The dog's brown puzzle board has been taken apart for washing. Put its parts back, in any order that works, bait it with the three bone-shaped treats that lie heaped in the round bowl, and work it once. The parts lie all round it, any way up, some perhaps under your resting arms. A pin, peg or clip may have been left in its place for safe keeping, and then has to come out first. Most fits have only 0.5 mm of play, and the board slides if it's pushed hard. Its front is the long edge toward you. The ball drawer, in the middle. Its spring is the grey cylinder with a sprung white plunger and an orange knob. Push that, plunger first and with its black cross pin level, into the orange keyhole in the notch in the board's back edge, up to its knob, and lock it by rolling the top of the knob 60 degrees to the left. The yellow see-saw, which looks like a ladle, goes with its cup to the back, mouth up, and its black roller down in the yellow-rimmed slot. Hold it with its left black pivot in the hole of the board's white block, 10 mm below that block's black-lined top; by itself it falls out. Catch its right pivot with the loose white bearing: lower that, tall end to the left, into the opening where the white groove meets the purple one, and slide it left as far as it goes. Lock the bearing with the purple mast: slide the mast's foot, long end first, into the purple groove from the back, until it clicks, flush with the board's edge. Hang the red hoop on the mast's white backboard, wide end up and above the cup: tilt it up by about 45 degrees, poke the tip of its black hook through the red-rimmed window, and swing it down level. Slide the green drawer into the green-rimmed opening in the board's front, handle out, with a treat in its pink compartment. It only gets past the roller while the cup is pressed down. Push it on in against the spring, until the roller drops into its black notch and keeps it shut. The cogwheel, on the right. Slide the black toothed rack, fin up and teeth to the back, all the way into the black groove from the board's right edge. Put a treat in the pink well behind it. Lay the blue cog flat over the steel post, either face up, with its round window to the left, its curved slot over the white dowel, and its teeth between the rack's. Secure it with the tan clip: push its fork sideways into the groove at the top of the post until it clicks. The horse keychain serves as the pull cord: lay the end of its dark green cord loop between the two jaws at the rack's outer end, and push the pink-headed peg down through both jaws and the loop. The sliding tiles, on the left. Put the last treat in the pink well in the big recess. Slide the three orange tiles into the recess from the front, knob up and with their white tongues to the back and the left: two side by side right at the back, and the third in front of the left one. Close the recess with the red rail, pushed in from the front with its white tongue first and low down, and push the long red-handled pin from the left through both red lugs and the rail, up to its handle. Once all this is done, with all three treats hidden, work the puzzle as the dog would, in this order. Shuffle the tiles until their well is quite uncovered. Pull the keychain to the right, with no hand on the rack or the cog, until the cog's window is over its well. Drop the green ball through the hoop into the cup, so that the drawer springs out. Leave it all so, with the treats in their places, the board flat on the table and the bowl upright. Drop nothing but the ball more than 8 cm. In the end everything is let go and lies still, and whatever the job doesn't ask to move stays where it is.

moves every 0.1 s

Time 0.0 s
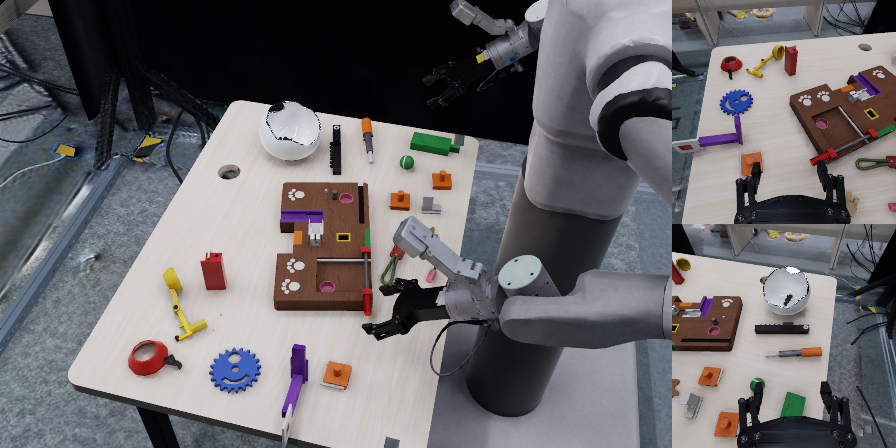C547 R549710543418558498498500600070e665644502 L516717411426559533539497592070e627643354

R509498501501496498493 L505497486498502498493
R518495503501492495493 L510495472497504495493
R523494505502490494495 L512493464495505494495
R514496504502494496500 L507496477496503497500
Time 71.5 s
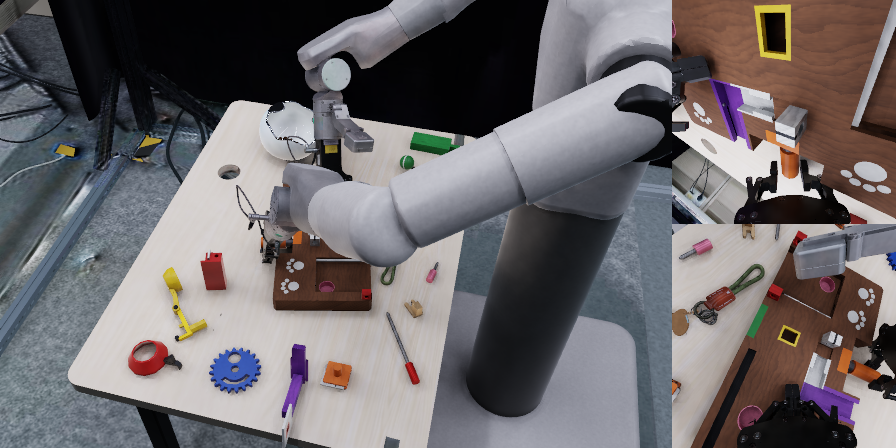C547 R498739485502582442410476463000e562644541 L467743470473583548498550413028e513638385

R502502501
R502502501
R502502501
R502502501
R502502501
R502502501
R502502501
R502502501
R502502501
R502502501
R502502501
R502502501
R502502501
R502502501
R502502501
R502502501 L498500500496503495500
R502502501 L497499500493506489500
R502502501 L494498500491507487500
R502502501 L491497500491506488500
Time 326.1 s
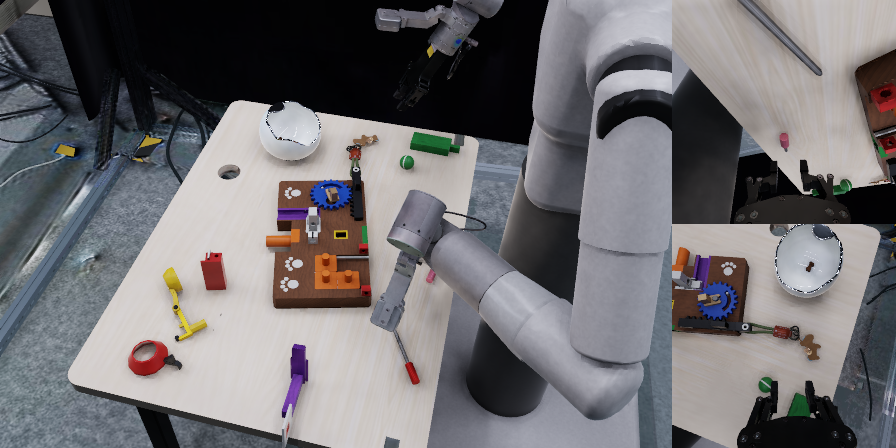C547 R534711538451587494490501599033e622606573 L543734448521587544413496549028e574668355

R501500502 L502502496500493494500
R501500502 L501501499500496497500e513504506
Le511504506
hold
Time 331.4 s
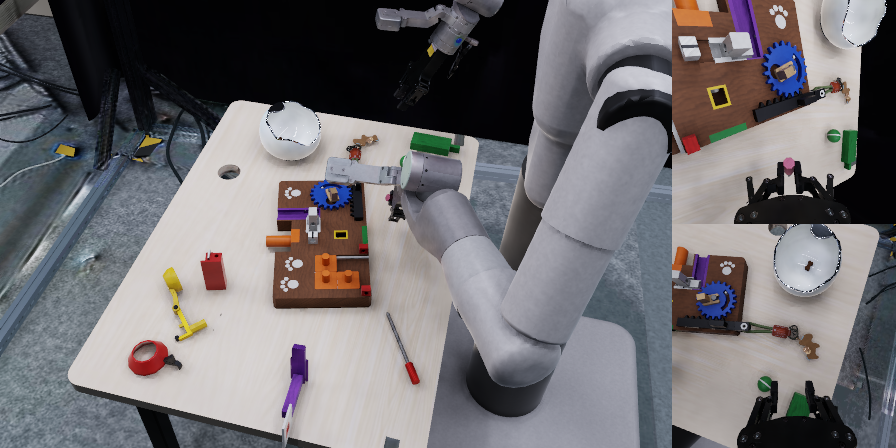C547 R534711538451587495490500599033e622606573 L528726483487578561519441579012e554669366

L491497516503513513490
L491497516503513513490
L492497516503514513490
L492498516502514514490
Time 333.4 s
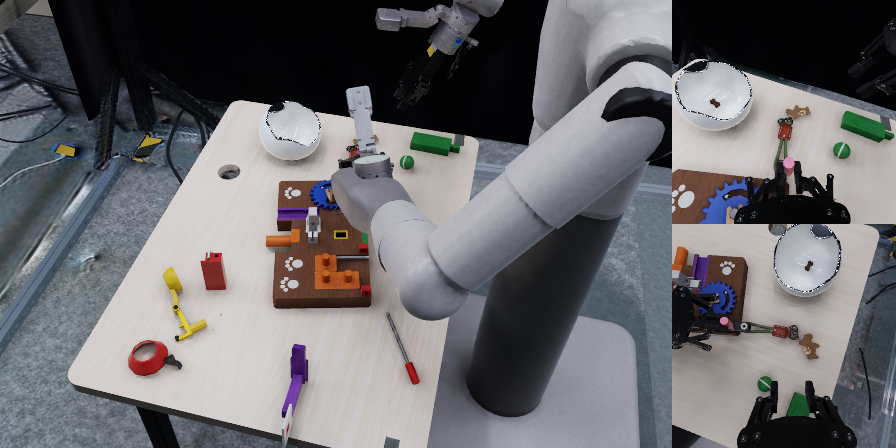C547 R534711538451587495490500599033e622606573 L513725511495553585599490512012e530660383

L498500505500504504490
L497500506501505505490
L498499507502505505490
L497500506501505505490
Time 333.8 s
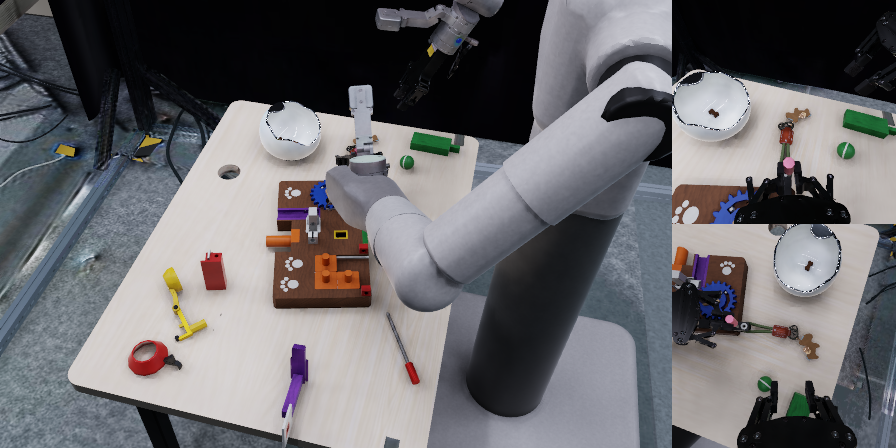C547 R534711538451587495490500599033e622606573 L512726513497551586600496506012e529659386

L498500506501505505490
L497500505501504504490
L499500503
hold
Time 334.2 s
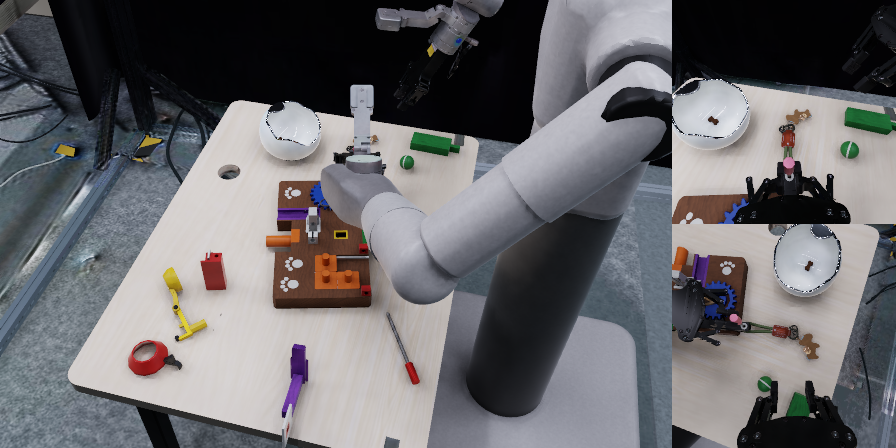C547 R534711538451587495490500599033e622606573 L512726515499551586600500502012e528658388

hold
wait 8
L500504500
L500507500
L501508499
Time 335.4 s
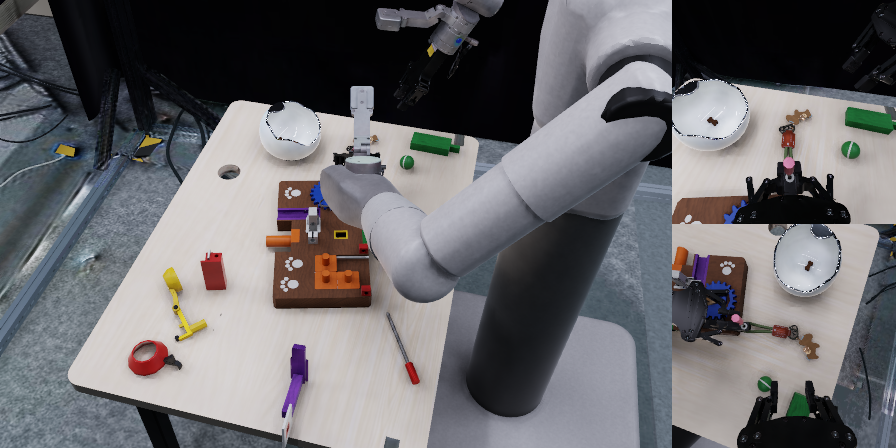C547 R534711538451587495490500599034e622606573 L512727515499550586600500501012e528658389

L501507499
L501506499499500500490
L501505499
L501505500
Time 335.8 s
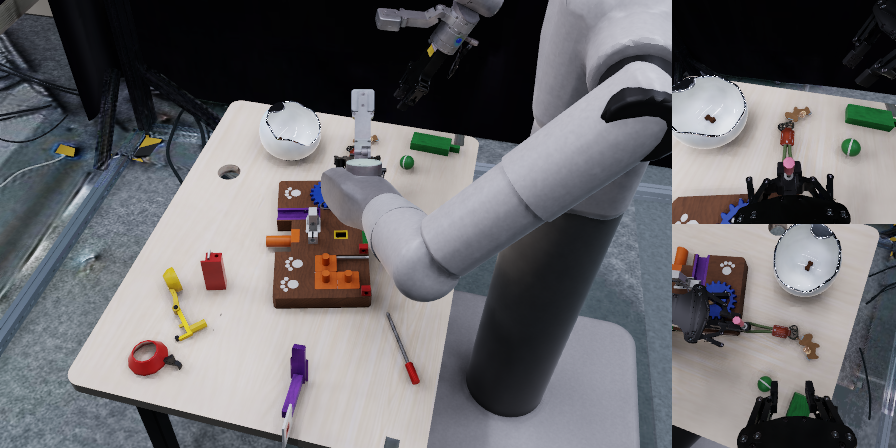C547 R534711538451587495490500599034e622606573 L512729515499551586600501501012e528659389

L500505500
L500505499
L500504499
L500503499
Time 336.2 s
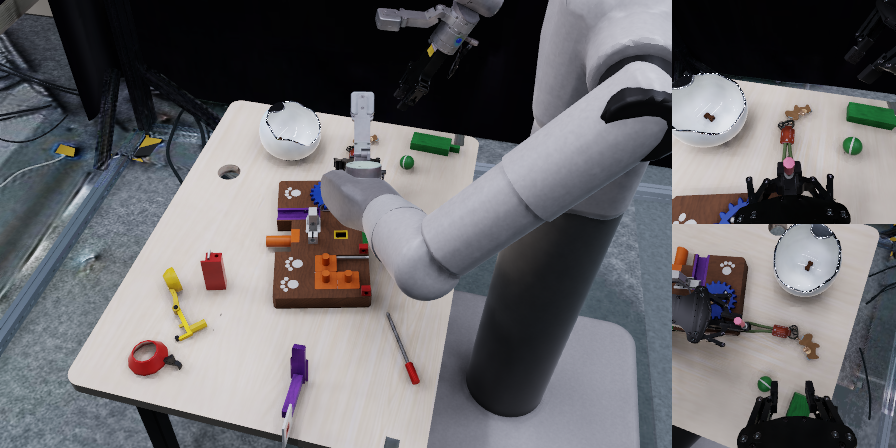C547 R534711538451587495490500599034e622606573 L512730515499551586600501501012e529659390

hold
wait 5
L500503500500500500508
L500505500
L500507500
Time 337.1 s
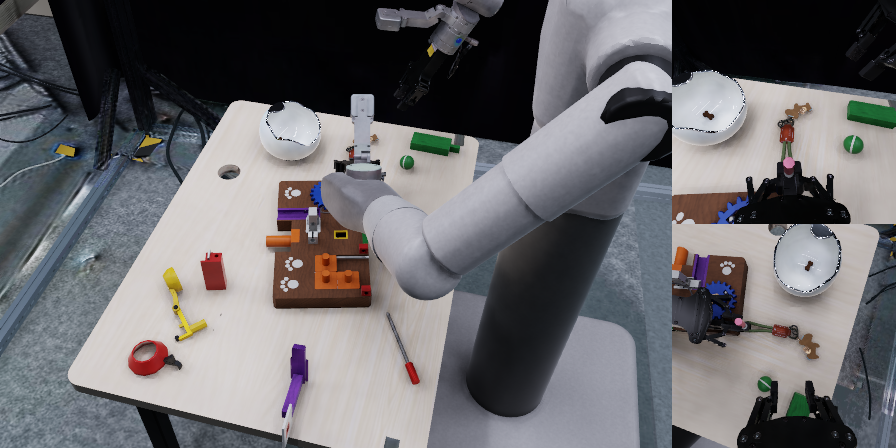C547 R534711538451587495490500599034e622606573 L512731515499551586600500501012e529660390

L500507500
L500505500
L500504500
L500505500
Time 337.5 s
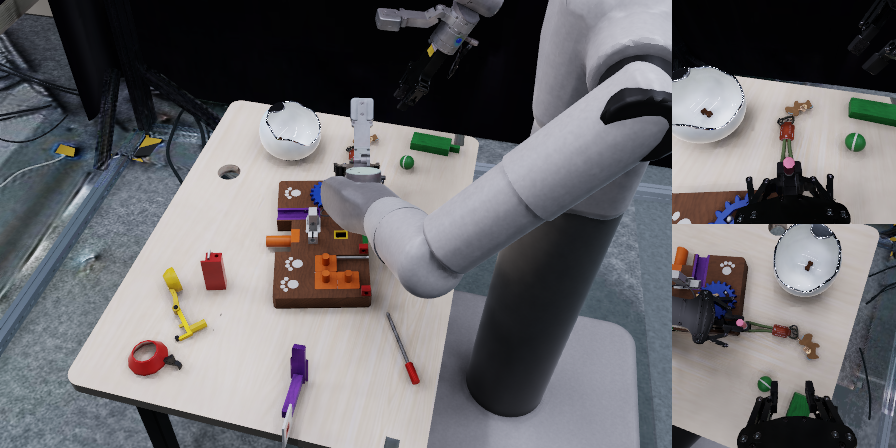C547 R534711538451587495490500599034e622606573 L512733515499551586600500501013e530660391

L501506500
L501506500
L500503500
L500503499
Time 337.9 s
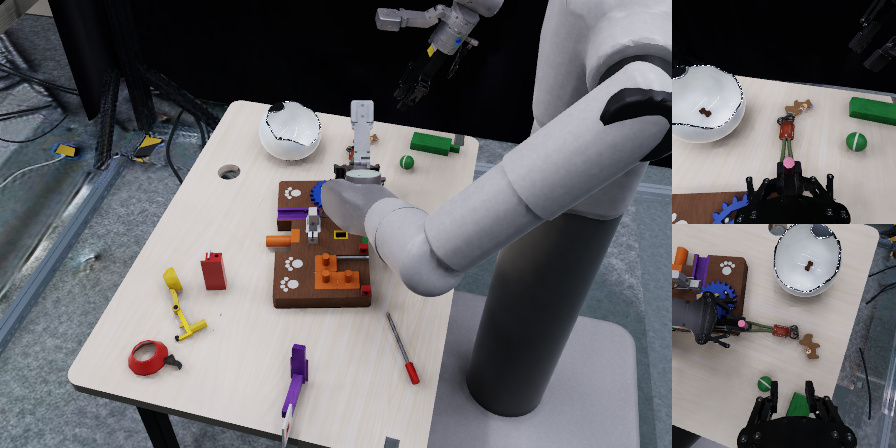C547 R534711538451587495490500599034e622606573 L512734515499550586600500501012e530661392

L500503498
L500503498
L500503498
L500503498
L500503498
L500502499
L500502499
L500502499
L500502499
L500502499
L500502499
L500502499500500500514
L500502499500500500514
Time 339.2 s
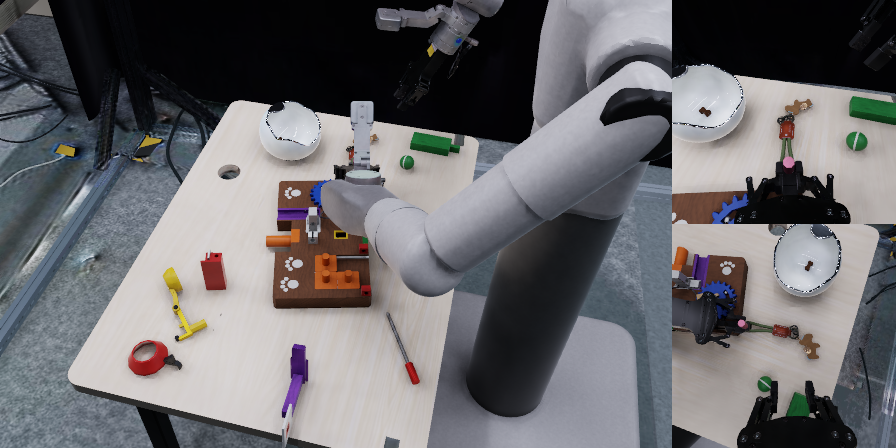C547 R534711538451587495490500599034e622606573 L512735515499550586600500501015e530661392

L500501499500500499510
hold
L500497502
L500497502
L499497502
L499497502
L500497502
L500497502
L500497502
L500497502
L500497501
L500497501
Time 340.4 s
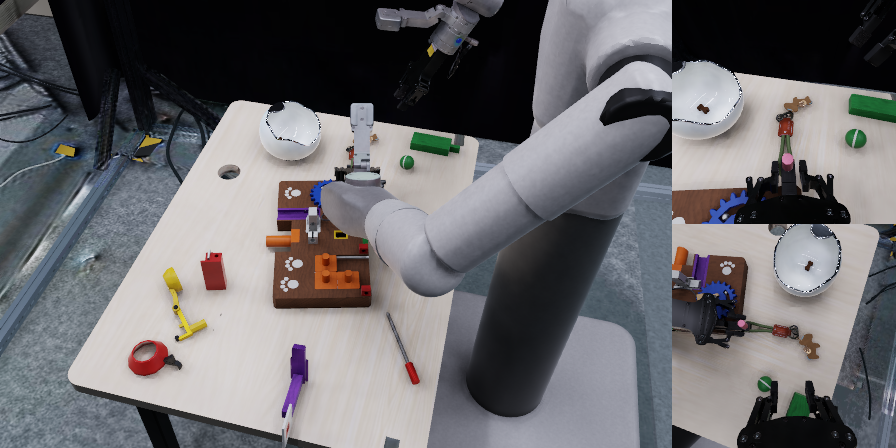C547 R534711538451587495490500599034e622606573 L512736514500551586600500501025e530661392

L499498501
L499498501
L499498501
L499498501
L499498501
L499498501
R507510504500506497510 L499493495
R515519508499512493510 L499488489
R520526506498513490514 L499483482
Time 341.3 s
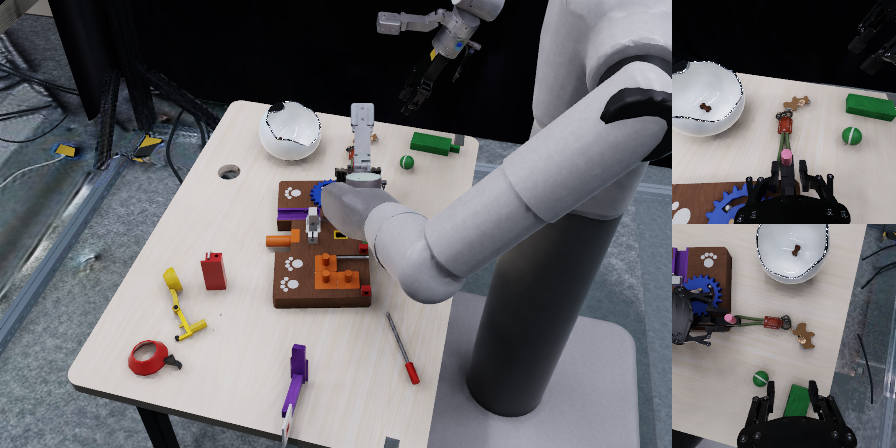C547 R538716541456590500501501600043e621608573 L512733511500551586600499501025e530660388

R519527506499513490509 L499480479
R517527505499512491510 L498486486
R515524503499510493506 L498494495
R512520503499508494500 L500497501
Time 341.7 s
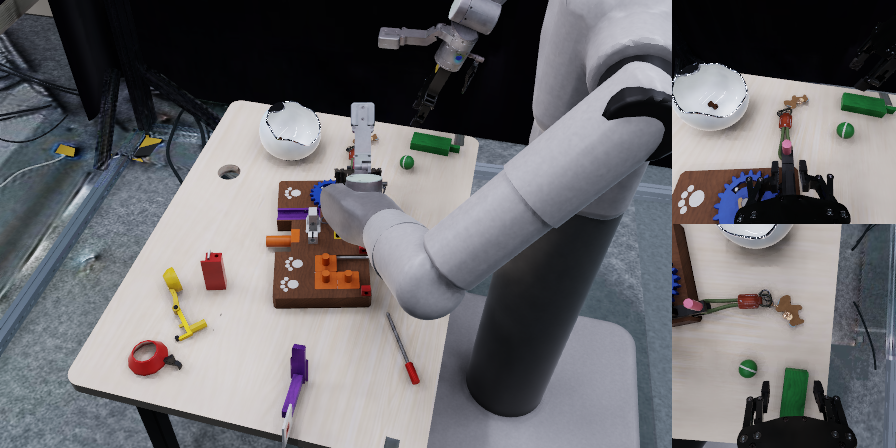C547 R544725544466594505516501599054e619613573 L512730507500551586600499501025e528658382

R510517502499506495500 L500498501
R507514501499505496500 L499498501
R506512500499504497500 L499498501
R505510500500503498500
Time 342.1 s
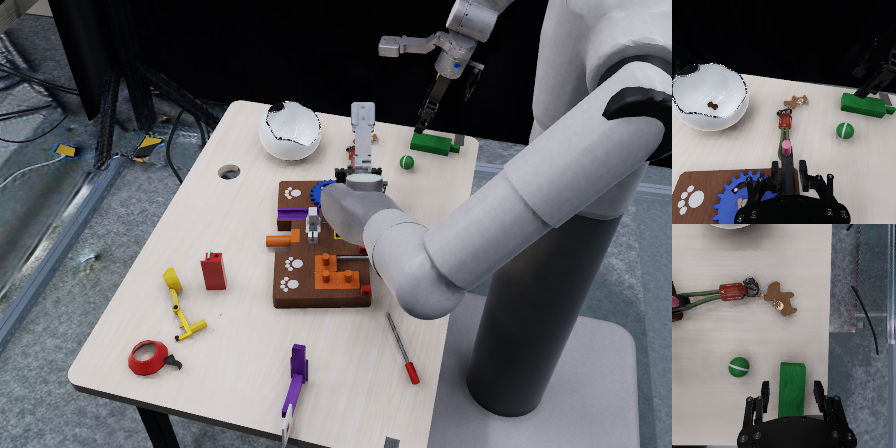C547 R548731545472596507524500597054e618616572 L512729507500551586600500501025e528658382

R504508500500503498500
R504507499499502498500
R503506499499502498500
R503505499
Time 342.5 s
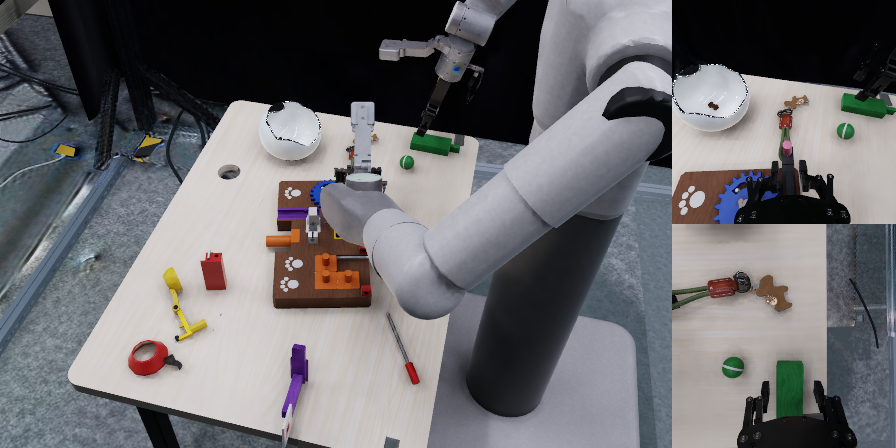C547 R549733546475597507528500596054e618618572 L512729507499551586600500501025e528658382

R502505499500502499500
R503505499
R502504498
R501502498
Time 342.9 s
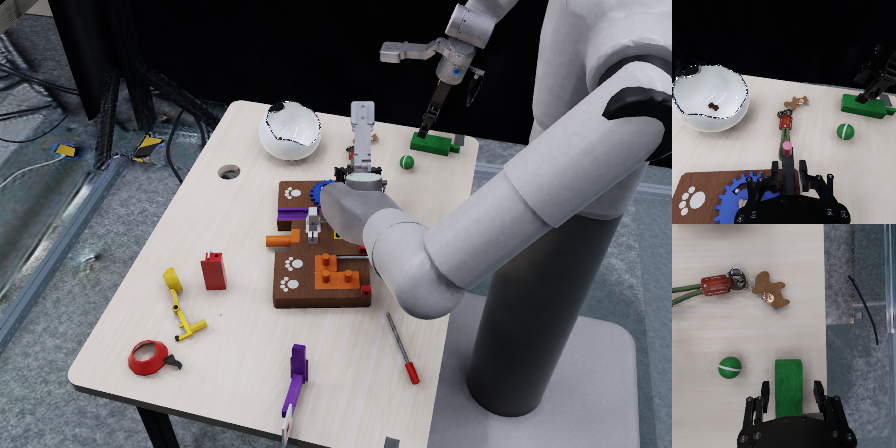C547 R550734546476597508529500596054e617618572 L512729507499550586600500501025e528658382

R500501498
hold
hold
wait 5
R498509501
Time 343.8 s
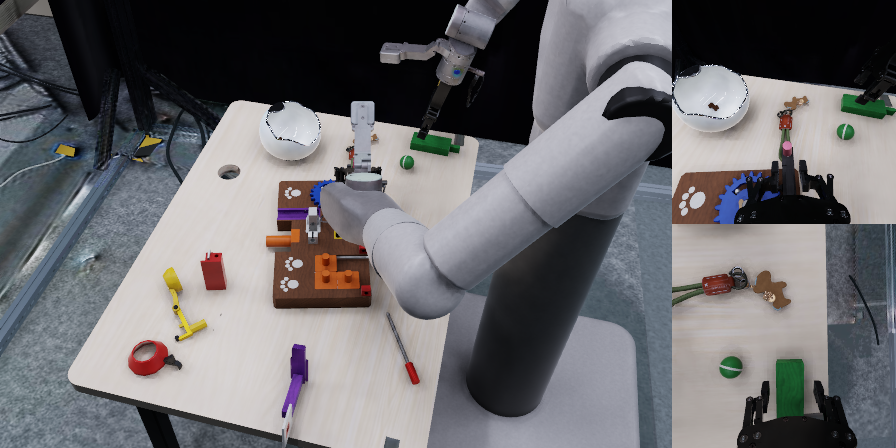C547 R550735546476597508529500596054e617619572 L512729507499550586600500501025e528658382

R497516501499500499500
R497518500
R497514500
R498507500
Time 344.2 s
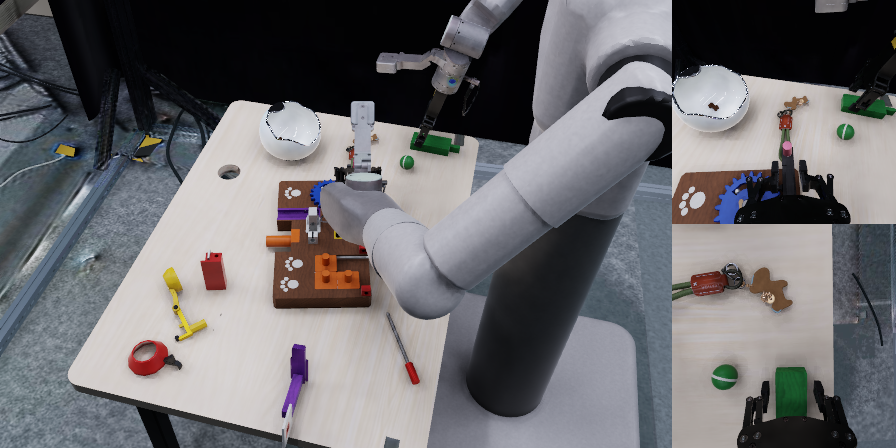C547 R549741546477597507529500596054e615624571 L512729507499550586600500501025e528658382

R499506500
R498507501
R499507500
R499506500
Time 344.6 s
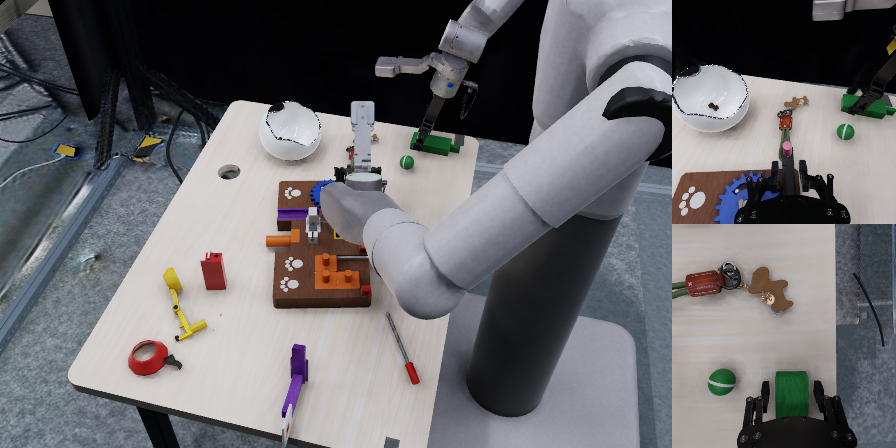C547 R548743546476597507529500596054e615625570 L512729507499550586600500501025e528658382

R499506500
R499504501
R499503501
R499504501
